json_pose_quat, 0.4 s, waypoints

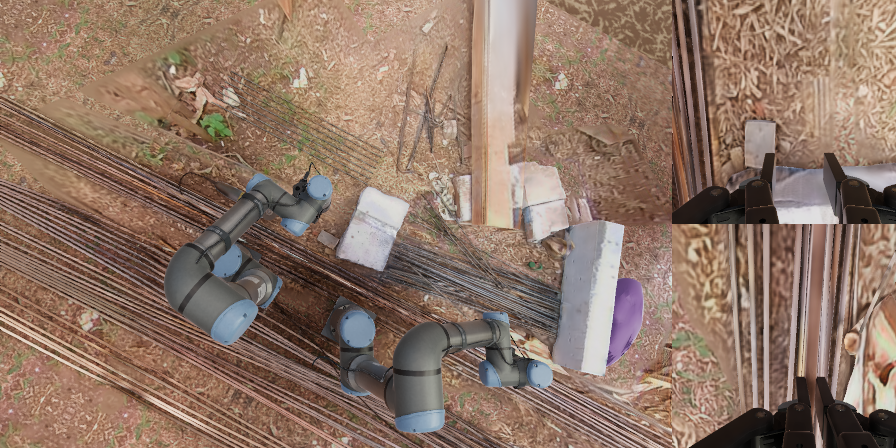R 125 -781 211, 0 -8 -100, 100 1 0, 7. L 318 49 212, 1 -7 -100, 100 3 0, 34. Camera 0 1 1686, 20 -2 -98, 45 -89 11
{"right": {"position": [0.125, -0.781, 0.211], "rotation": [0.029, 0.703, 0.710, -0.029], "gripper": 0.007}, "left": {"position": [0.318, 0.049, 0.212], "rotation": [0.027, 0.698, 0.715, -0.024], "gripper": 0.034}}

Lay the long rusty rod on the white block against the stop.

{"right": {"position": [0.248, -0.700, 0.212], "rotation": [0.026, 0.703, 0.711, -0.021], "gripper": 0.000}, "left": {"position": [0.318, 0.049, 0.211]}}
